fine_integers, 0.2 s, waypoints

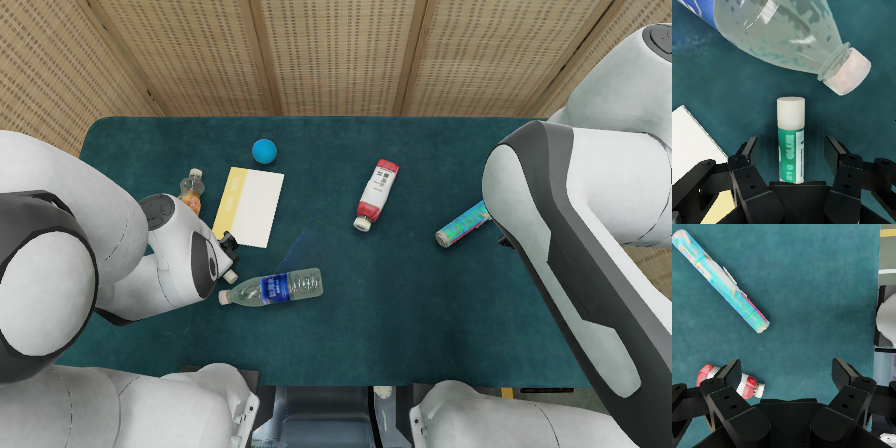R 327 -257 319, -1 2 -100, -100 4 1, 85. L 286 292 26, 1 0 -100, -77 64 -1, 62. Camera 83 -9 856, 37 4 -93, 7 -100 -1
32708,-25734,31942,-21735,22561,259,8489,28554,29184,2573,-13283,28400,-45,6184

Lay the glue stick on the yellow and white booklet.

32707,-25734,31941,-21735,22561,260,8489,28585,29184,2545,-13303,28395,-46,2178
